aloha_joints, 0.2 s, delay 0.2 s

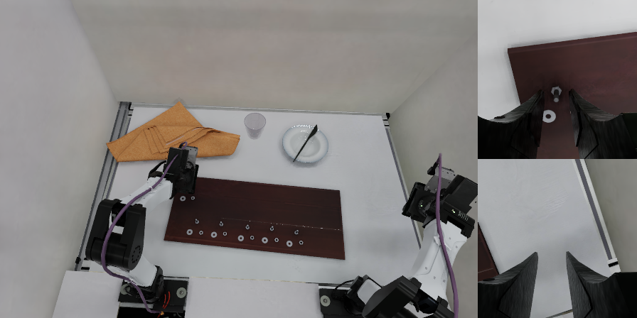R joints -38 66 57 -42 -13 -14, 248 -459 169, 61 -20 -77, -32 -95 -1, 31. L joints -9 92 49 -13 0 -2, 352 244 35, 54 -8 -84, -14 -99 1, 31. Camera -102 37 995, 51 3 -86, 5 -100 0
[-0.166, 1.614, 0.863, -0.231, -0.007, -0.028, 0.33, -0.663, 1.160, 0.994, -0.729, -0.226, -0.249, 0.33]

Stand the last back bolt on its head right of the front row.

[-0.165, 1.614, 0.863, -0.231, -0.006, -0.025, 0.00, -0.663, 1.160, 0.994, -0.729, -0.226, -0.249, 0.34]
